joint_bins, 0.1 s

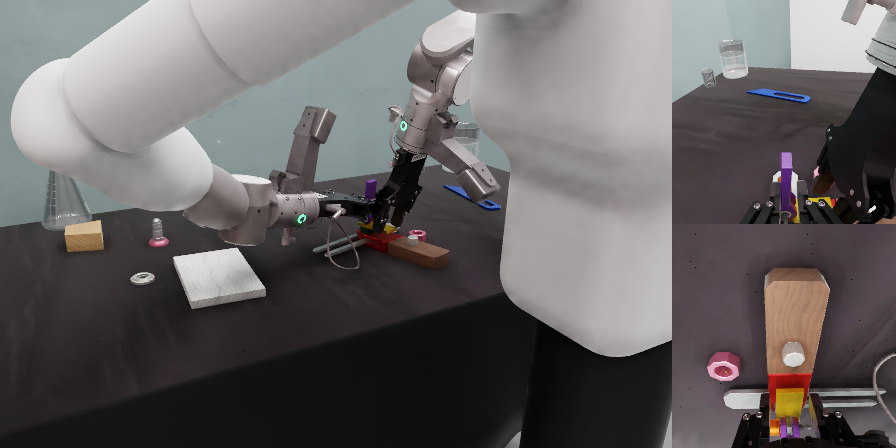R joints 101 21 -126 -98 -32 -21 44, 440 -41 45, 32 11 -94, -31 95 0, 38. L joints -53 39 93 -76 -59 -21 -25, 474 -25 71, 29 -94 -19, -95 -30 0, 17. Camera -321 454 366, 83 -44 -34, -46 -89 0

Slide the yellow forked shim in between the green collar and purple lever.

129 130 128 124 129 129 130 137 127 131 128 125 128 129 128 57
